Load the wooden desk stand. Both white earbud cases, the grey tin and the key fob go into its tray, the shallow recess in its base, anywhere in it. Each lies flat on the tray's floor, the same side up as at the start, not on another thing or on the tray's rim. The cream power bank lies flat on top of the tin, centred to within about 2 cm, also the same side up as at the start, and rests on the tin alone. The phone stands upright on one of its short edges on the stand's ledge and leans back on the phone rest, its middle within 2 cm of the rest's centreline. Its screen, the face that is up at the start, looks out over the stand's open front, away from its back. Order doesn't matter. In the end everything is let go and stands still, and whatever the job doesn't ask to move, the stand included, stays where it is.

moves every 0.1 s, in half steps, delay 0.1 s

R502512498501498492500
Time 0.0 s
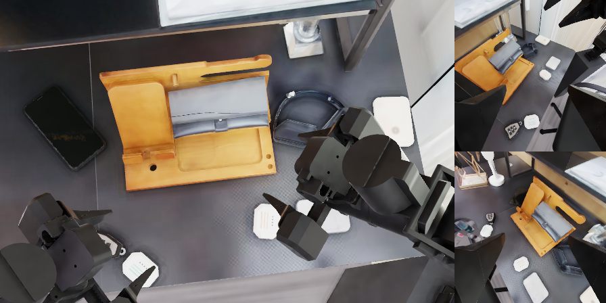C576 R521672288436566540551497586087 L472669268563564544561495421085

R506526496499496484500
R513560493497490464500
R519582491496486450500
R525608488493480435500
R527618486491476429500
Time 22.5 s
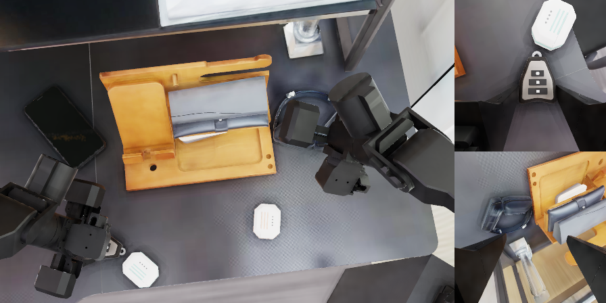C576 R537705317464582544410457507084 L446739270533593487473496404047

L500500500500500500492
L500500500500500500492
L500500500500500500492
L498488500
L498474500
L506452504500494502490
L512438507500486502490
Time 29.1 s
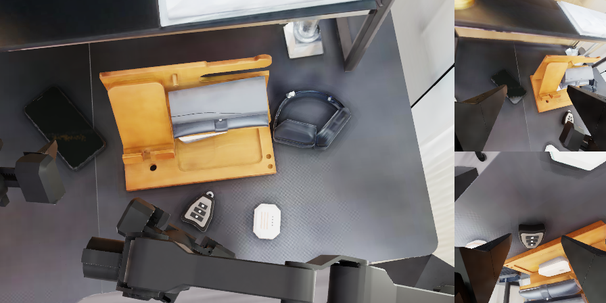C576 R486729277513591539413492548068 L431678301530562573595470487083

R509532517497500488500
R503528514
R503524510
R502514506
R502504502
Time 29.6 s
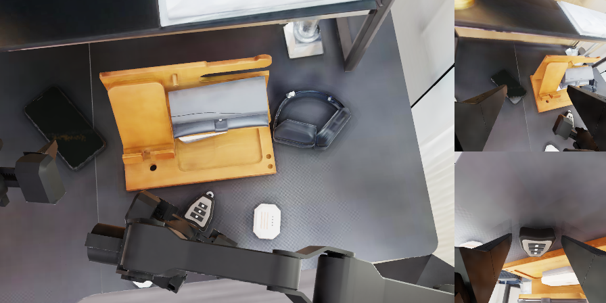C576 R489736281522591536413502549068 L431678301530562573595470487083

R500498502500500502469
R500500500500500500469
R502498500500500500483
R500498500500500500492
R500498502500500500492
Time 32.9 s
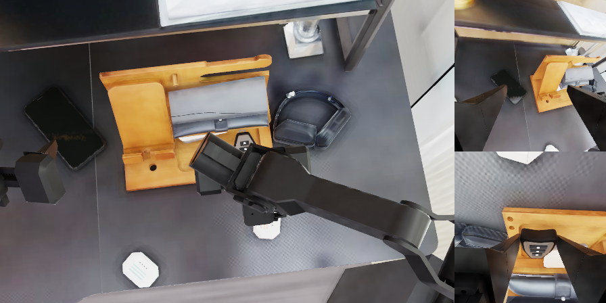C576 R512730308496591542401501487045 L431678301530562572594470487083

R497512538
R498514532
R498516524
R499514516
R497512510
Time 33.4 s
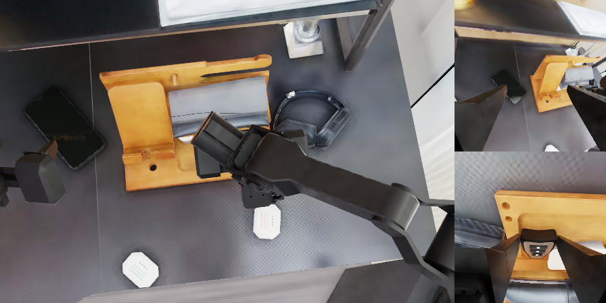C576 R511733316496591542401501487045 L431678301530562572594470487083

R498506504
hold
R500502500500502500514
R500500500500502500513
R500502500500500500509
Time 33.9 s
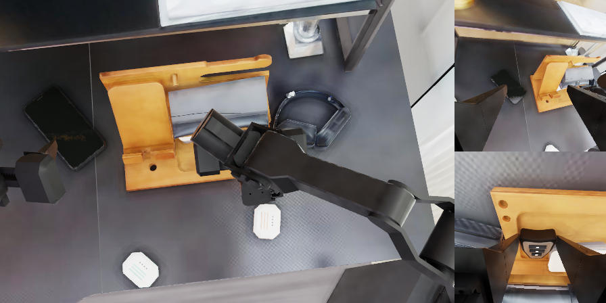C576 R511735317496591542401501487054 L431678301530562572594470487083

hold
hold
hold
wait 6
R500486494 L506508494496502504500
R503474488 L513516487491506509500
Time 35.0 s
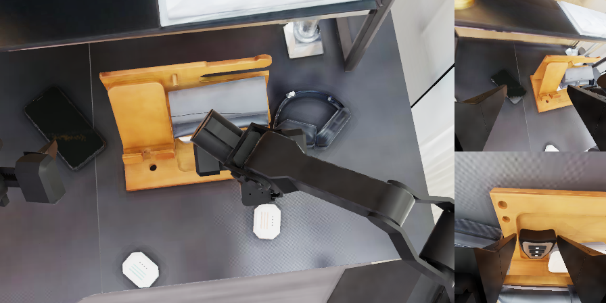C576 R511734317496591542401501487056 L431678301530563572595470487083

R504456468 L528542472478510520500
R508446450 L537560463470514532500
R531440458499502512509 L550578450461522539500
R556438476500506522509 L554586444455526541500
R579434512501508534514 L559588438451528540500
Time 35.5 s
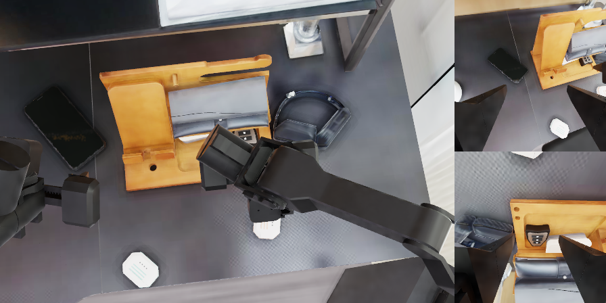C576 R515722309492590542401496489064 L441692292521584551597488480083

R588430531501506542510 L559588438451530538500
R583438538501506538514 L559586438449532534500
R568448531500504532506 L559586440448534530500
R545466519500504522507 L559582440446534526500
R529478512501502514500 L557582442446532524500
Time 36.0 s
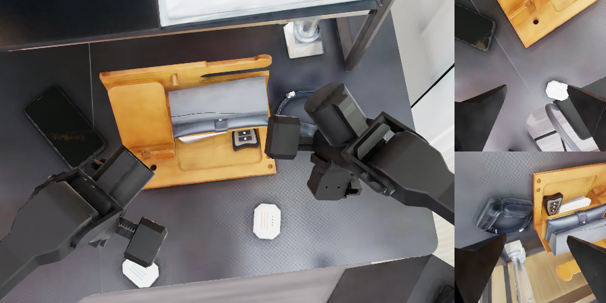C576 R534707316467584544406466495085 L456714277500600506589502455083

R510492503 L550568450454526519500
R504496502 L541558457461522515500
L528536472473516508496
L517524483482510505500
L509508493492504501500
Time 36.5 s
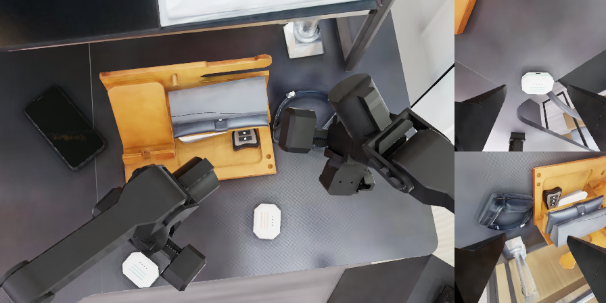C576 R537705317464582544408462496085 L467730266486595474579495438080

L502504498
hold
hold
L492512493495500508505
L487524487489502513505
L485536483489502513500
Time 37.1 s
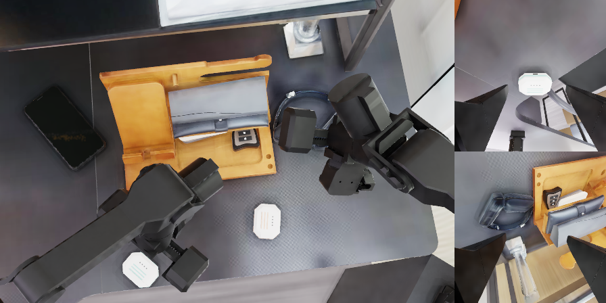C576 R537705317464582544408462496085 L466732265483594470578494438080

L487538485493502510500
L491534487
L491528489
L494514494
L498504498
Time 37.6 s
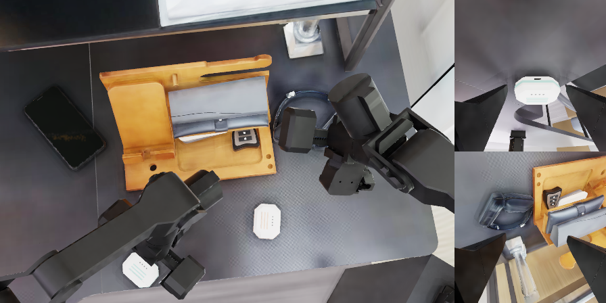C576 R537705317464582544408462496085 L464740261477591466578496437081

L500500500500500500471
L500500502500500500471
L500498500500500500483
hold
hold
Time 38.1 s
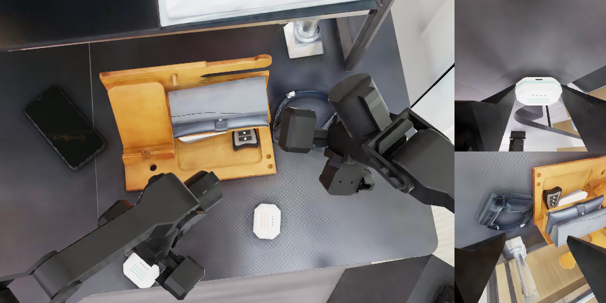C576 R537705317464582544408462496085 L464740261477591466578496437057

L500500500500500500495
L500500500500500500505
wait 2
R513500509498504500500 L500486502
R527500518498510500500 L500474502
R549498536500518500500 L507454509502508494500
R567500547500524500500 L513442515505518488500
R557500540500522500500 L524454530505544482500
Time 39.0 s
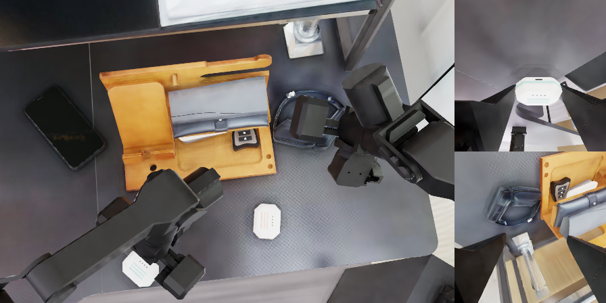C576 R544705322468582546408462504085 L465734262478592467576495435057

R538500527500514500500 L529474538505564480500
R517502511 L535488547508580479500
R506498504 L536492551510584479500
L538494553511588485500
L540492553513588487500
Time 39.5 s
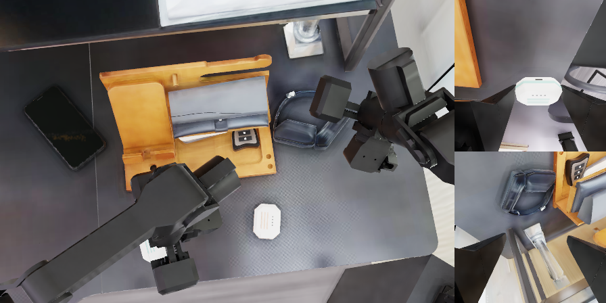C576 R551705326472582549408462512085 L473728273480597485523490403057

L540492553513588493500
L538494551514588497500
L536492553516588501500
L538492551518588505500
L538492551519586511500
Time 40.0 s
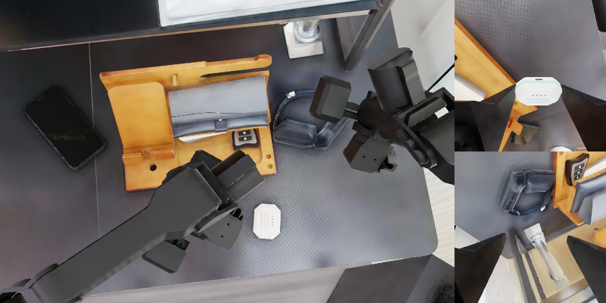C576 R551705326472582549408462512085 L484726285483598511448500414057

L538494551519586513500
L536496551519580517500
L534498553519574519500
L520516552515550515500
L510530549511532511500
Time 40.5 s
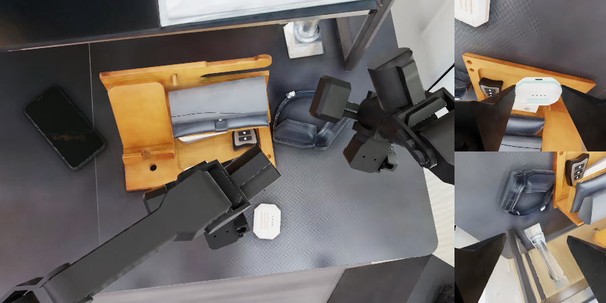C576 R551705326472582549408462512085 L493726296487593535405499468057

L499532538506512504500
L498524526
L497512512
L502504502
hold
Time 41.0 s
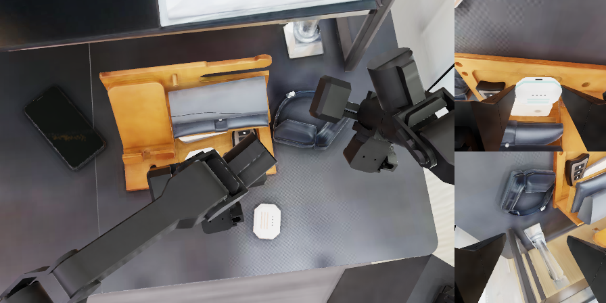C576 R551705326472582549408462512085 L493732303488591540403497476057

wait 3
L497510512492500499500
L494518524486500499500
L494518530486500499500
L494512528492502501500
L499508516
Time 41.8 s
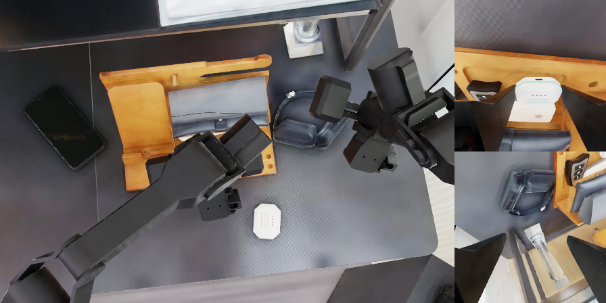C576 R551705326472582549408462512085 L492735307488594533403496476057

L500510504
L500510500
L500510500
L500506500
hold
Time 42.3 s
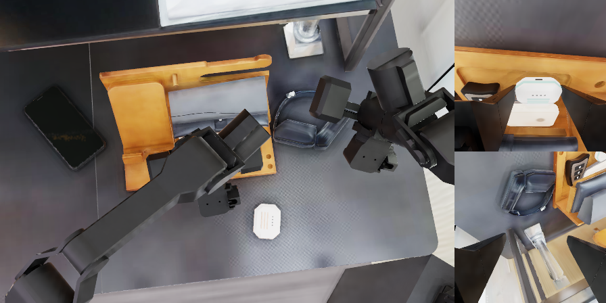C576 R551705326472582549408462512085 L492737308488594532403495478057

L500500500500498498514
L500500498500498500513
L500498500500500500509
hold
hold
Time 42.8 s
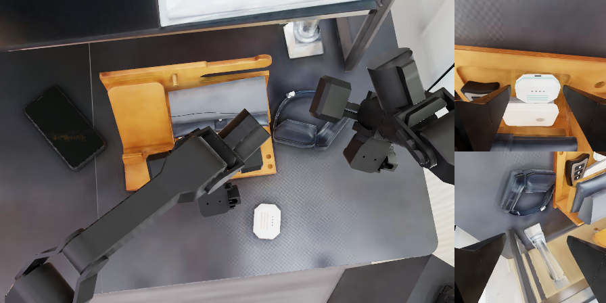C576 R551705326472582549408462512085 L492737308488594532403496477071

hold
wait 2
R493504491496508502500 L500488494
R485512481490516501500 L501476490
R465524457476536502500 L504454470
R450534440464550503500 L507442454
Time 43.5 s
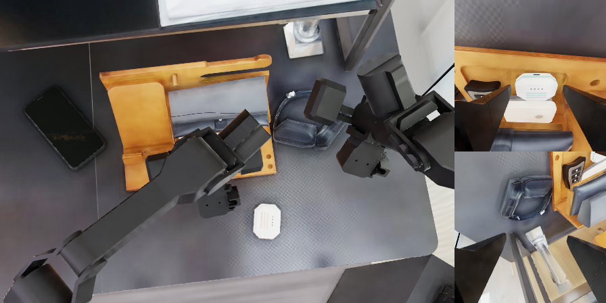C576 R549706324474584548409462517085 L492735308488594532403495477071

R438542423460568503500 L478444440503498492500
R434546415458576499500 L447454434505496484500
R429546408462582493500 L412462445510492477505
R429546410465584489500 L397462454510492473505
R429546408471584486500 L387466457510492471507
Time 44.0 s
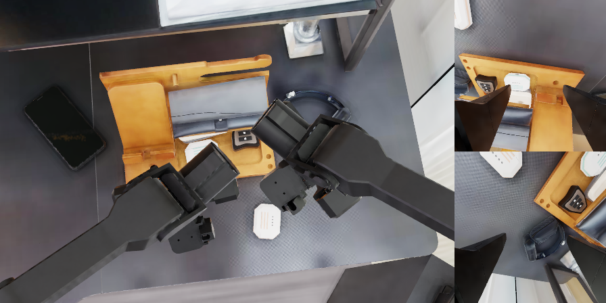C576 R535716304498596526436479574085 L484722294496594535403505475072

R431544411475584482500 L389464460510494471500
R438538423483572481496 L389464458510494473507
R449530436489560481500 L391462458510494471505
R465520457495540486500 L407468463508494475505
R480514472497526490500 L420474470506496478500
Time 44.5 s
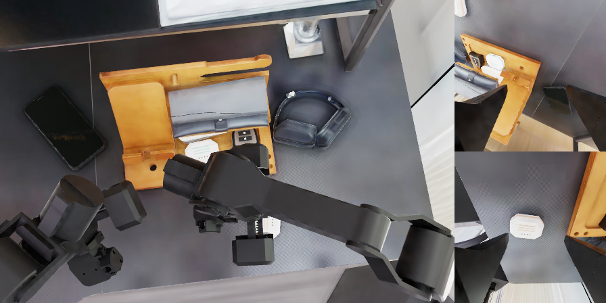C576 R517727282526596502498498600079 L453710283518588545411534469082

R493506489498510496500 L448480478503498486500
L467486487503498490500
L488492493
L494498498
hold
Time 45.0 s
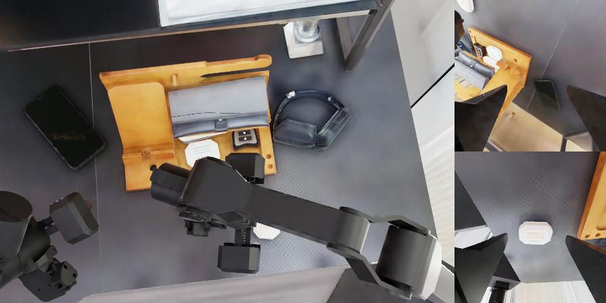C576 R515728279529596499506499600080 L443706279525584548416543468082

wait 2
R506512500498500496500
R516526501497500492500
R518536501497500492500
R516540499496500494500
R512532499
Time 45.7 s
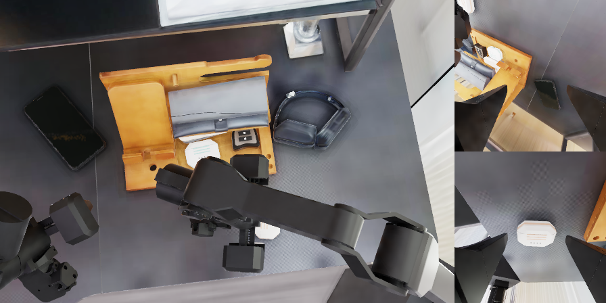C576 R518732279533594497506501600080 L443706279525584548416543468082

R512528499
R506516498
R502504500
R500498502500500500472
R500500502500500500472
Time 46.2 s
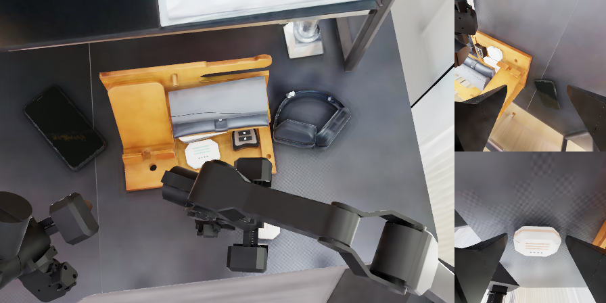C576 R520737279534594496506502600080 L443706279525584548416543468082

R500500500500500500486
hold
hold
hold
R500484500500500500506
R498470500
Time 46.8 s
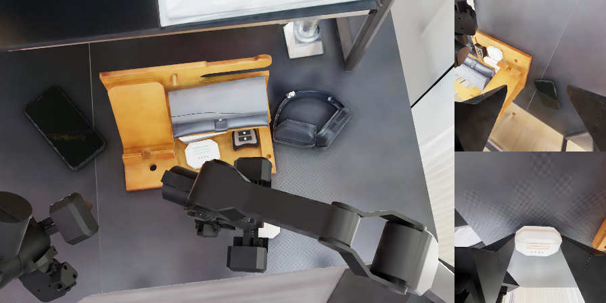C576 R520737279534594496506502600057 L443706279525584548416543468082

R496454504500486504500
R493446508497470508500
R489456513497446512500
R486470521497430514500
R488484523499416512500
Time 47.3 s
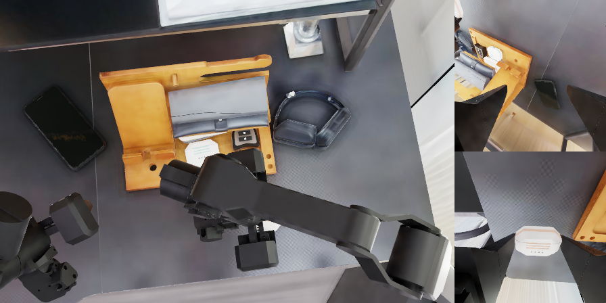C576 R519727281529596502480504598057 L443706279525584548416543468082

R488488523501412510500
R488490523504410506500
R488492527508408505500
R488492527512410501500
R488494527514412499500
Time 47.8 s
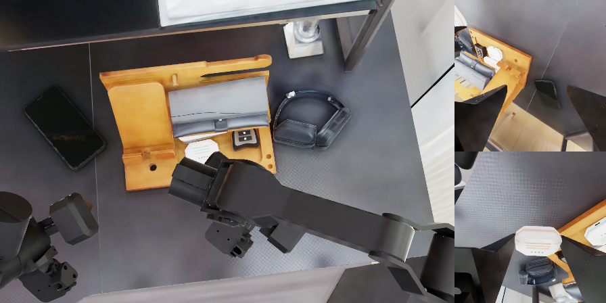C576 R515725289513597519417500555057 L443706279525584548416543468082

R488496529514418495500
R488500527517420493500
R489512533515438493500
R489524539512456495500
R491524533506478498500
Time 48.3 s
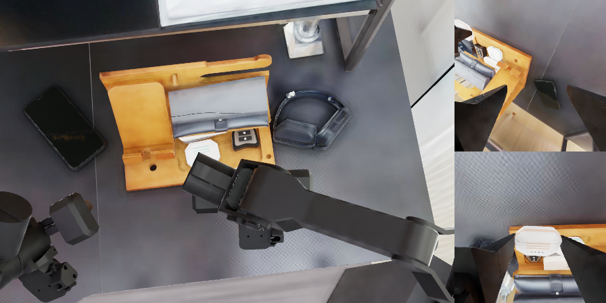C576 R512726297498595532400501493058 L443706279525584547416543468082

R498524524502492498500
R497512512
R500506502
hold
hold
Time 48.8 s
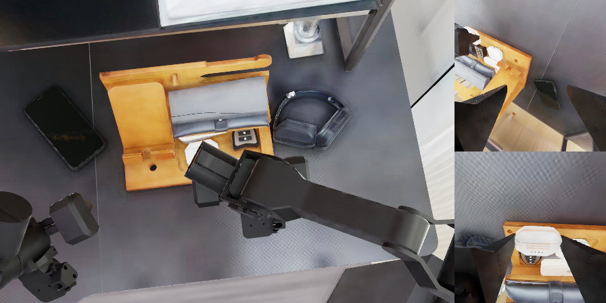C576 R511730302497594534401502487058 L443706279525584547416543468082

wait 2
R499508510500502502500
R498514520
R496514530
R495514536
R493506538
R495502536
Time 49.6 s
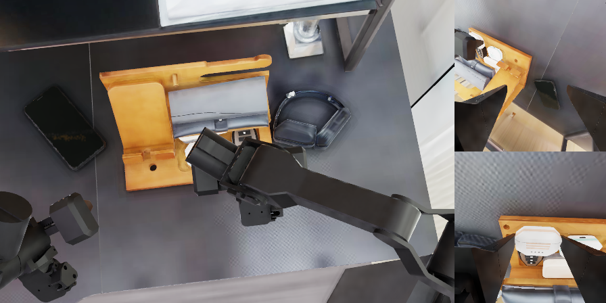C576 R511732307497594534401501487058 L443706279525584547416543468082

R494498530
R496500526
R497504514
R498508502
R500508498
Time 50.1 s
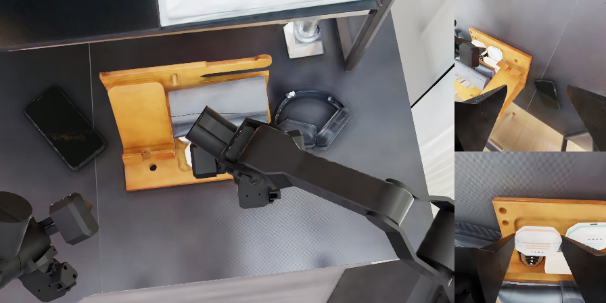C576 R510733314497594533401501487058 L443706279525584547416543468082

R498510496
R500508498
hold
R500500500500502500514
R500500500500502500514
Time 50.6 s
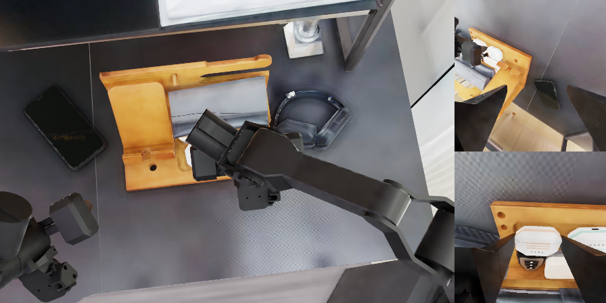C576 R510735313497594533401501487058 L443706279525584547416543468082

R500500498500500500508
hold
hold
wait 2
R500486496 L497506512502502504500
R501472492 L494512522501504508500
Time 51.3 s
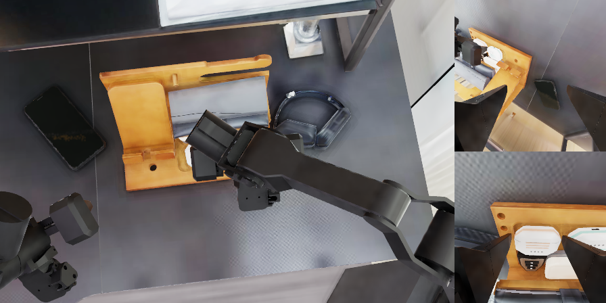C576 R510734313497594533401501488070 L443706279525584547415543468082

R504454470 L486528549503508516500
R508442450 L479540569502512524500
R535436467503504514505 L473550588504516532500
R561436491506508527505 L470554600503516536500
R584436526507514537509 L470560602501518536500
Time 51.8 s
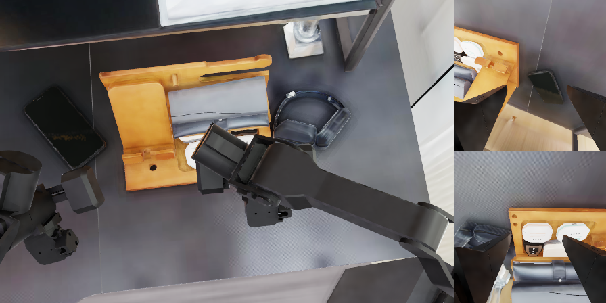C576 R514721306492593535401495490073 L438716294513587547406526478082

R591432543509514543506 L470558604501518536500
R585442546507510539507 L475548586500516530500
R571450539507508535500 L476540572500512526500
R546468524504504522500 L486526549501508516500
R531478514503504514500 L492518531499506510500
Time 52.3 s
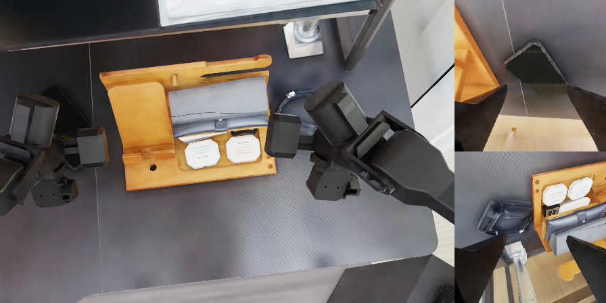C576 R534707316467584543406465498083 L431729315497589546400501491082

R514490505502502506500 L497508514
R504498502 L500500506
hold
hold
hold
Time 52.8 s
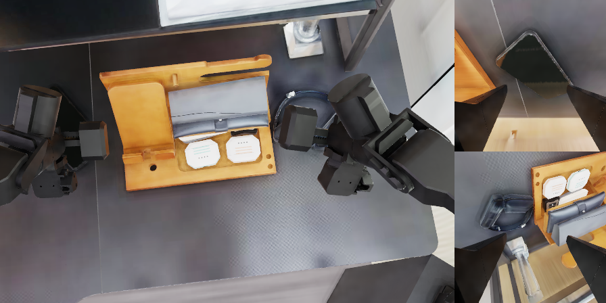C576 R537705317464582544408461500083 L430731318495589546400498493082

hold
L502506500500500500480
L502516498500500500480
L500518498500500500464
L500520498500500502482
L500520498500500502460
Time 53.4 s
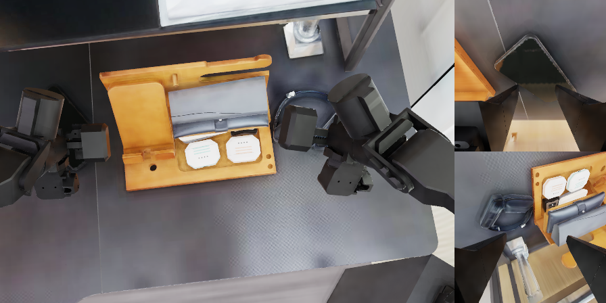C576 R537705317464582544408460499083 L430734318495589546400498493039

L500520498500498500482
L500520498500498500487
L498522498500500500506
L500520500
L500520500
